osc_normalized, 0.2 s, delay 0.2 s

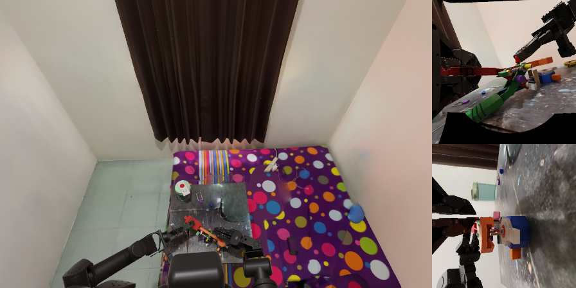R 378 -73 95, 46 82 -33, -87 49 0, 8. L 420 58 100, 52 -84 -16, 18 30 -94, 16. Camera -40 -46 1335, 65 -2 -76, 0 -100 2

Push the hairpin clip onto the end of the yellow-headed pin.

[0.000, 0.000, 0.002, -0.005, -0.005, 0.005, 0.62, -0.001, -0.001, 0.002, 0.000, 0.000, 0.000, 1.00]
